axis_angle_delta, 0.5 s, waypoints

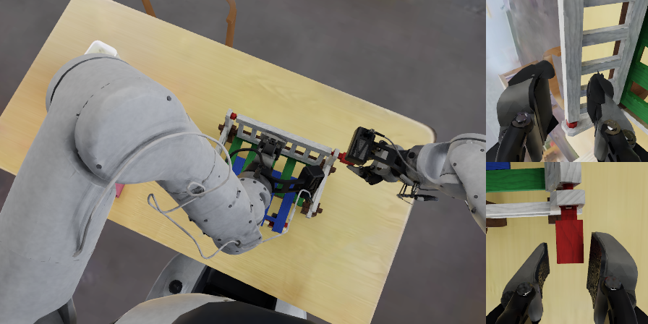R 477 -119 158, 1 60 -80, 100 0 1, 31. L 436 68 180, 81 0 -59, -59 0 -81, 25. Camera 204 42 920, 22 9 -97, 39 -92 0

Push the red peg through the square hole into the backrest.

right position: 0.1 -2.3 0.1; rotation: 0.79 -0.61 0.01 0.1; gripper: 3.2
left position: 0.0 0.0 0.0; gripper: 2.5
